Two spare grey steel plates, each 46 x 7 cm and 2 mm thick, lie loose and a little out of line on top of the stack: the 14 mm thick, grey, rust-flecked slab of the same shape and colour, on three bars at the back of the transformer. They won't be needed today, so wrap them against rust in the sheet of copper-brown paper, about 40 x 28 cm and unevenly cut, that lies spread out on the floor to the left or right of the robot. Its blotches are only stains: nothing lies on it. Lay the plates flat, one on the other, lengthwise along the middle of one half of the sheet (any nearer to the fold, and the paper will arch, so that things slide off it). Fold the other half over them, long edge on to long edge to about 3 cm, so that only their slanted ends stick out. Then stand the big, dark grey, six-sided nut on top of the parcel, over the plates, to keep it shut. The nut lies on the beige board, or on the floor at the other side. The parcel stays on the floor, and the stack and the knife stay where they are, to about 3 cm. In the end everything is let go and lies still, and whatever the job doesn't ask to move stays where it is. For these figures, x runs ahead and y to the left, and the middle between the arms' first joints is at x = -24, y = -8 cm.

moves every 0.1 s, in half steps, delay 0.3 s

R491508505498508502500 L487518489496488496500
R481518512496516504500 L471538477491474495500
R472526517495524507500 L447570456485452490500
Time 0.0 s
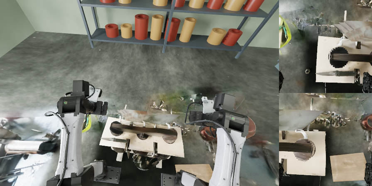C552 R583644321506588546600499490094 L447644336506588547599499489094

R472530523495532507500 L427582442486434487500
R467536530493544509500 L414590431486420485500
R462546537491554511500 L412596432486414485500
R456552541489560511500 L410602434484410486500
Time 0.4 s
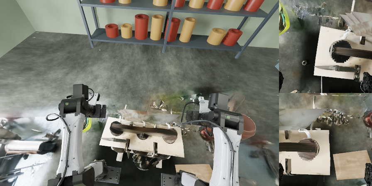C552 R579646322505590544599501486094 L442654332504592538600494504094

R456554541489566511500 L408606436482410486500
R455554543489570511500 L408610436482410488500
R452556542491572511500 L406616436482412488500
R450554542491574511500 L413630442481418488500
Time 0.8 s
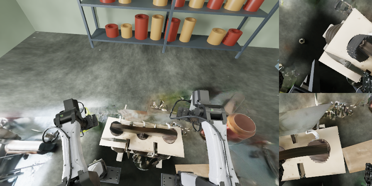C552 R570653327508593536594504468094 L428673318497597524587490548094

R449550542493574511500 L417642447481424488500
R447546544493574511500 L426652456483434492500
R445542545493574511500 L431656464488442497500
R445542543493574511500 L441662475492452501495
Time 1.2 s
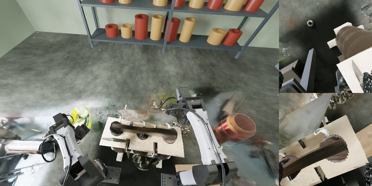C552 R560664333512596524580505441094 L414694306498600509555493583094

R442544539491572511500 L446666482494460505495
R440548535489572511500 L455668493499472508495
R437550529485570514500 L460670501501482510500
R436552523482568516500 L465672508506488513495
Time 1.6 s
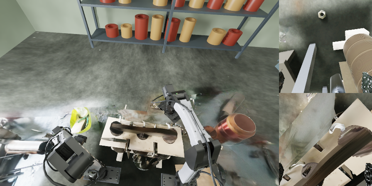C552 R550673342512598516557506418094 L408721298505600498528500596091

R437554515480564516500 L467674512506492515500
R439554511480560514500 L467674514508494515495
R438554507480558514500 L467674514508496517500
R446554506481550512500 L462668519508496517500
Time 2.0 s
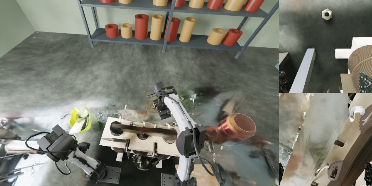C552 R539682352508599509524506403094 L407754296508600495520503598084

R456554503483540510500 L454664523510496519500
R466554504487532508500 L456656521510498517500
R467554510491526509500 L467650514506498513500
R471550513495518507500 L481640506503498508500
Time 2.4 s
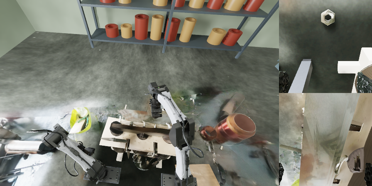C552 R532690356503600503503503400094 L408780295508600495519503598081

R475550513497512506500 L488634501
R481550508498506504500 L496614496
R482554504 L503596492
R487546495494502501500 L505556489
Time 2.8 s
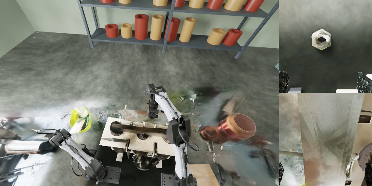C552 R529697359501600501491501400094 L404805298502600499518501598081

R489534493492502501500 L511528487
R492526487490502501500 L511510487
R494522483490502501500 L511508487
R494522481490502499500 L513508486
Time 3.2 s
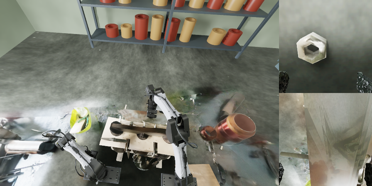C552 R527702362499600505490505401094 L402819299500600500518500598081

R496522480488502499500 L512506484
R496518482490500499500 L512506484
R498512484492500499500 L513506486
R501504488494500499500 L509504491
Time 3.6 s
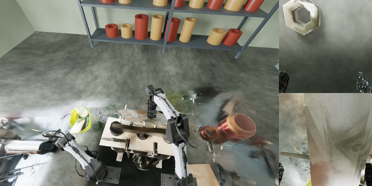C552 R527703362498600505489505401094 L402819299500600500518500598081

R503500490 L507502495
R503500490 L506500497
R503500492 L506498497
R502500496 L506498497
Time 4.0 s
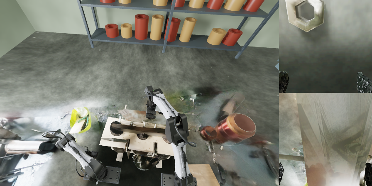C552 R526705361498600502489502401094 L403820297501600499518501598081

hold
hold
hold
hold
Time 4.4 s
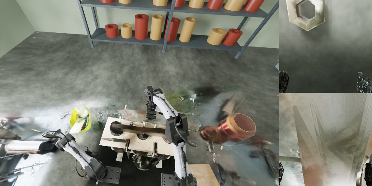C552 R526705360499600501489501401094 L403820297501600499518501598081

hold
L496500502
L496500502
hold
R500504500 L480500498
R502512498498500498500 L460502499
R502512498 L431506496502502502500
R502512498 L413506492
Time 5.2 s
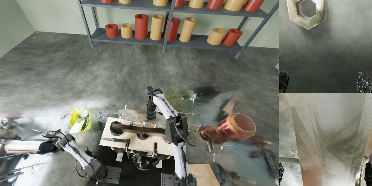C552 R526705360499600500489500401094 L404820297502600498518502598081

R500508498 L422506489500508498500
R500504498 L440506489498510496500
R500504498 L479504490497510494500
L507504489497508492500
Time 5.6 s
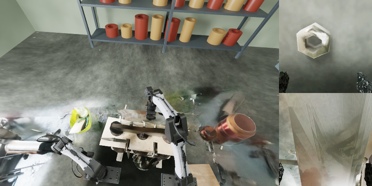C552 R526706360499600499489499401094 L391821297499600500515500599081

L521506488497506492500
L515504490497504494500
L511504493
L509504493
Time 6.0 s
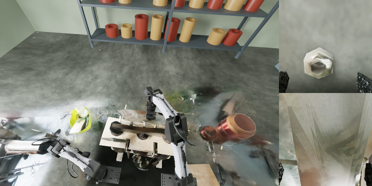C552 R526706359499600499489499401094 L384821297499600500518501598081

L507504495
R498498504 L506504495
R498498504 L506504495
R498498504 L504502498
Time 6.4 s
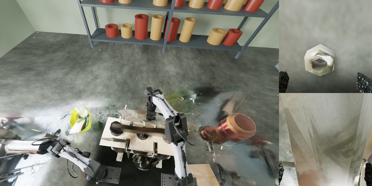C552 R526707359500600498489498401094 L385821296501600499519501598081

R498498504
R498498504
R498498504
hold
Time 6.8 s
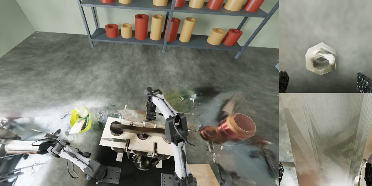C552 R526707359499600498489498401094 L386822296501600499519501598081

hold
R500506500 L498510500
R500512500498500500500 L498518498
R502518498 L498530498
R502522496494500499500 L500534498500498500500
R503526494492500497500 L498534498
R503528494492500497500 L498532500
R503520494494500497500 L496524500
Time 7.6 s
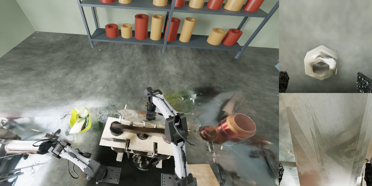C552 R526707359499600499489499401094 L386825296501600499519501598081

R504514496 L496518500
R504508496 L496508500
R502508496 L494504501
R502508496 L494500501
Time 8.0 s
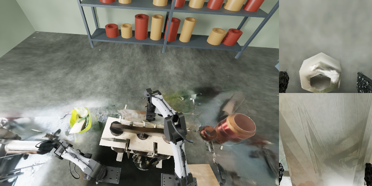C552 R526711359500600496489496401094 L386830295501600499519501598081

R503508494 L494500503
R503508494 L496500502
R503508494 L496500502
R502506496 L496500502
R502506498
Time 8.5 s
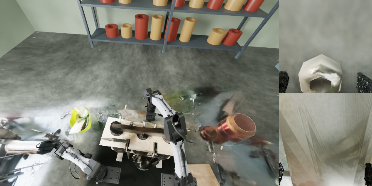C552 R526711359500600496489496401094 L386831295501600498519501598081

R502504498
hold
hold
R502502498498500500461 L500500500500500500460
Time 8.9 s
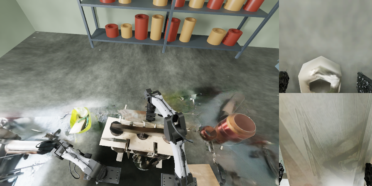C552 R526712359501600495489495401094 L386831295501600499519501598081

R502502498498500500461 L500500500500500500460
R500502504500500500480 L500500500500500500460
R500502504500500500483 L500500500502500500477
R500502504500500500483 L500500500502500500478
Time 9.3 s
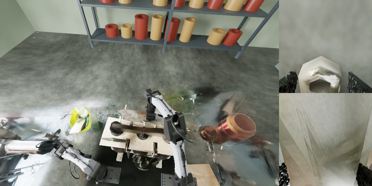C552 R526712358500600494489494401075 L386831295501600498519501598052

R500502504500500500483 L500500502502500500478
R502476504 L500476502
R502450502 L500450500
R516412482 L498402502
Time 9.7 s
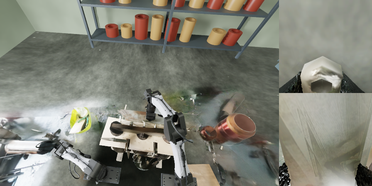C552 R526712358500600494489494401074 L386831295501600498519502598043

R534378460 L479358510
R578378425 L443324527508500513490
R615374400506500501490 L418310538510502519490
R650390386508500501490 L427306535510506517490
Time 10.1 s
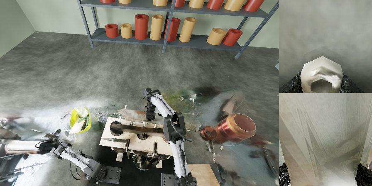C552 R526711358501600492489492401074 L395825291508600495519503598043

R665414376 L456308521507508511490
R665442376 L485314508502512504490
R653452394504492500490 L498318502500516500490
R650452408510486499490 L498316502500518498490
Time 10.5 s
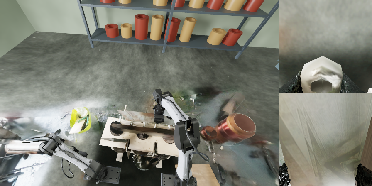C552 R542699345500600494488494401074 L386797295502600498519502598043

R651454416514484498490 L498314502502518498490
R654460422516482496490 L500312502502518500490
R656468422513480494490 L510312497500518498490
R656472420511476495490 L521316493497520494490
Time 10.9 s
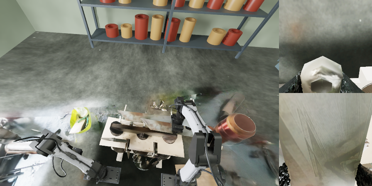C552 R568697327498599489484489402074 L385770296501600498524501597043

R658474419511474493490 L529318491497522492490
R658474419511474491490 L540318495497530492490
R656474418509472489490 L542316501500538496490
R656476420507472489490 L569328504500554498490
